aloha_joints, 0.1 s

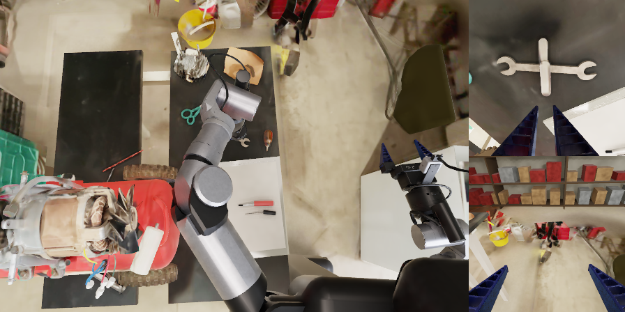R joints 10 -19 5 -135 -11 40 -81, 442 -217 139, 96 15 -25, 15 -99 -2, 103. L joints -94 60 -101 -62 108 72 92, 464 332 72, -1 7 -100, -39 -92 -6, 21. Camera 195 291 1008, 21 1 -98, 4 -100 0
[-1.643, 1.048, -1.765, -1.074, 1.891, 1.258, 1.614, 0.21, 0.172, -0.328, 0.083, -2.362, -0.189, 0.696, -1.421, 1.00]

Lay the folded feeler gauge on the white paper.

[-1.613, 1.081, -1.785, -1.170, 1.839, 1.146, 1.529, 0.32, 0.172, -0.328, 0.083, -2.362, -0.189, 0.696, -1.421, 1.00]
